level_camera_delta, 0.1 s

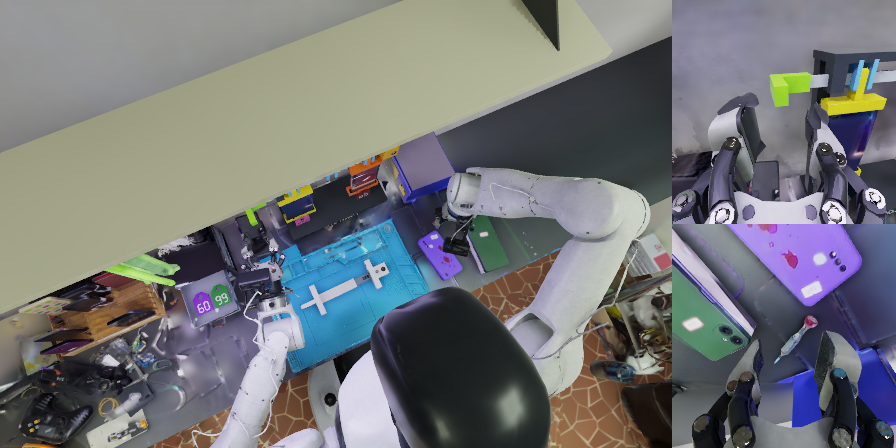R 337 1150 321, 5 100 -7, -97 6 22, 53. L -186 914 225, -23 -26 94, 97 0 23, 40. Camera 1228, 0 96 27, 100 0 0

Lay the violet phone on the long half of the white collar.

R497508470490472500523 L500500500500500500501
